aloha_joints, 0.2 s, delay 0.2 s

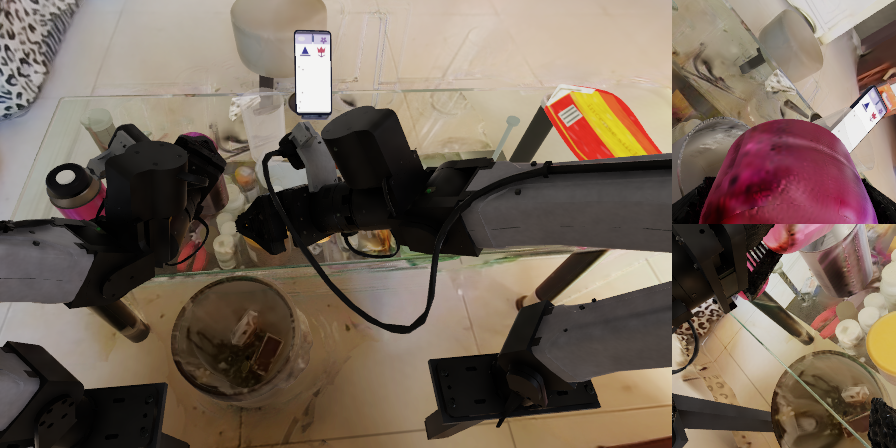R joints 50 73 34 6 -15 28, 206 28 142, 33 77 -54, 60 -61 -51, 94. L joints -39 76 20 33 -35 -65, 322 138 134, 94 -5 -33, 22 -63 74, 67. Camera -102 -17 572, 56 -8 -83, -9 -100 3
[-0.689, 1.320, 0.343, 0.583, -0.611, -1.132, 0.72, 0.866, 1.276, 0.589, 0.100, -0.262, 0.488, 1.00]

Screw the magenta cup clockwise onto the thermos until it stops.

[-0.669, 1.315, 0.372, 0.519, -0.631, -1.128, 0.28, 0.864, 1.245, 0.577, 0.140, -0.241, 0.472, 1.00]
